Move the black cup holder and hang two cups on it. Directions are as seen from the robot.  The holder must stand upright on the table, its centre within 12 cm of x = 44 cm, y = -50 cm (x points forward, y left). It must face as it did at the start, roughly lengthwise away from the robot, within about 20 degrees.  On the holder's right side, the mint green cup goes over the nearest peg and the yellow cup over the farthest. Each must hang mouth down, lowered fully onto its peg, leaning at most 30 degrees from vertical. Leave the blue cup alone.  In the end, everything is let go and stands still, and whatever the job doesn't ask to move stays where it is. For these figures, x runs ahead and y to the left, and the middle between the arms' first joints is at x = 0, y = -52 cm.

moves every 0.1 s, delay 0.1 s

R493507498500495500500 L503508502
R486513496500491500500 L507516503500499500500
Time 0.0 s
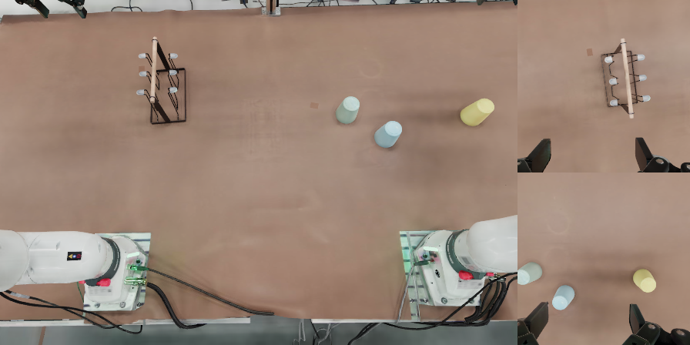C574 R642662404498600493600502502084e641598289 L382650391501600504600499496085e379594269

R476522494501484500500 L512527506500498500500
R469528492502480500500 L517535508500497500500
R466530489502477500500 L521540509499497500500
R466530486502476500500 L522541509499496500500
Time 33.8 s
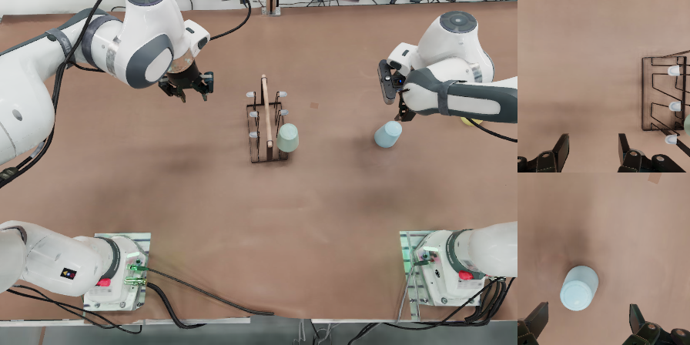C574 R602723368503600500491500600084e634594272 L450695361501600500600499508052e387594263

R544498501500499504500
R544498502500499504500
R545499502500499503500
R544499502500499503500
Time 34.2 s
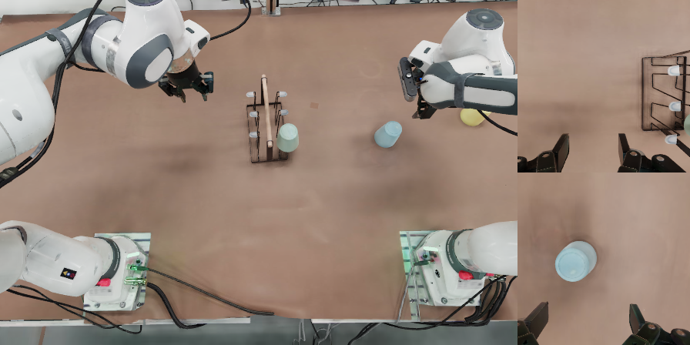C574 R618724371503600499492501600084e637594273 L450695361501600500600499508052e387594263

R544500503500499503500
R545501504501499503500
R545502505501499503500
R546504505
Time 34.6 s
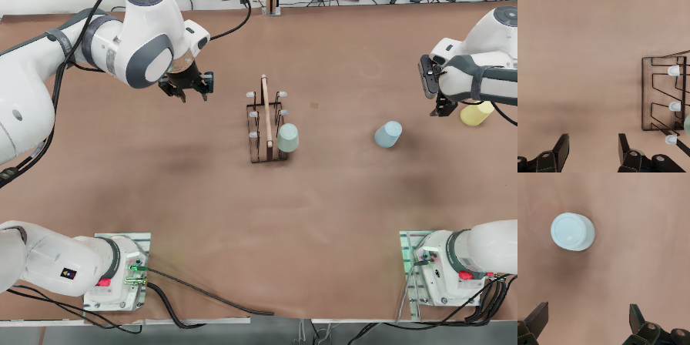C574 R633725373502600500492500600084e639594273 L450695361501600500600499508052e387594263

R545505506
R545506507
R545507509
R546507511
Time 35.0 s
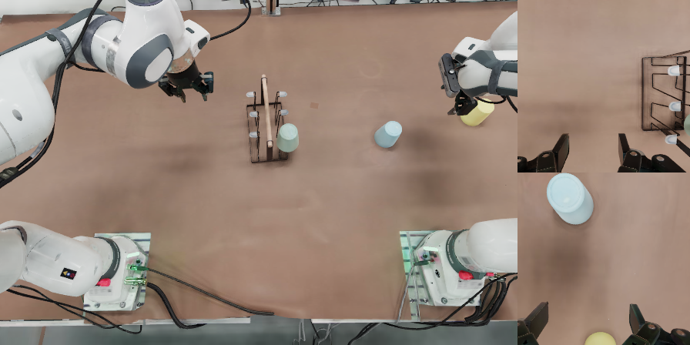C574 R647726374501600501493499600084e641594275 L450695361501600500600499508052e387594263

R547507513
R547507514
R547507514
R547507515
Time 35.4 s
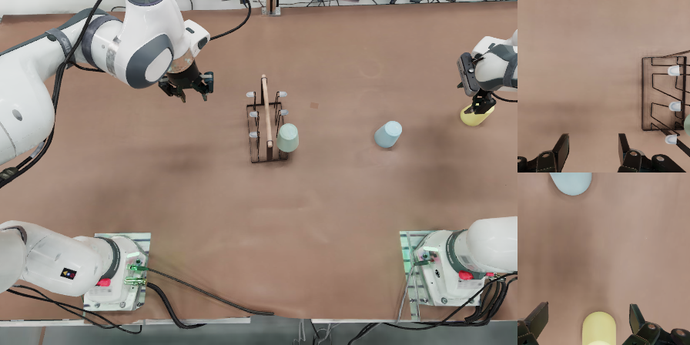C574 R661728376502600500493500600084e644595279 L450695361501600500600499508052e387594263

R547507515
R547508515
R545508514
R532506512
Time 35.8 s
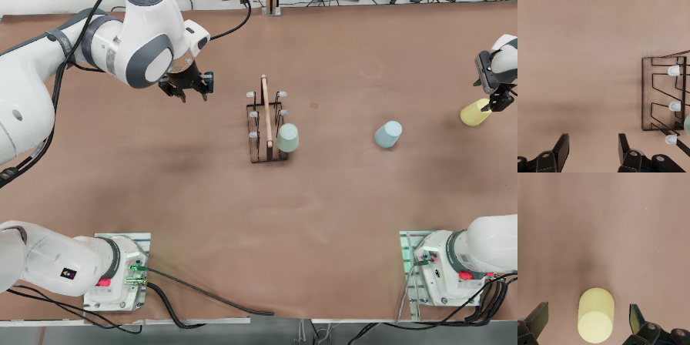C574 R673730378502600500492500600084e646596284 L450695361501600500600499508052e387594263

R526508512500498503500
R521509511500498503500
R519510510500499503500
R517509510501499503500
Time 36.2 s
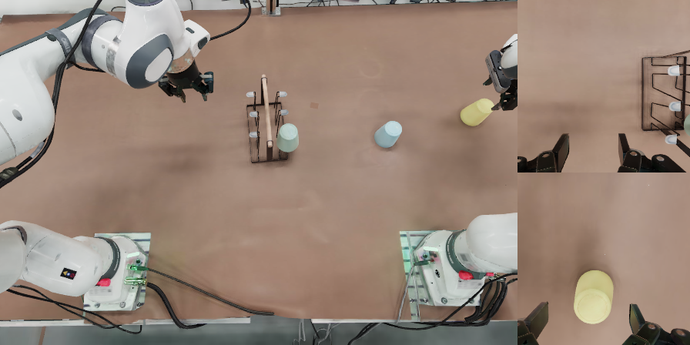C574 R681732380503600499492501600084e648598288 L450695361501600500600499508052e387594263

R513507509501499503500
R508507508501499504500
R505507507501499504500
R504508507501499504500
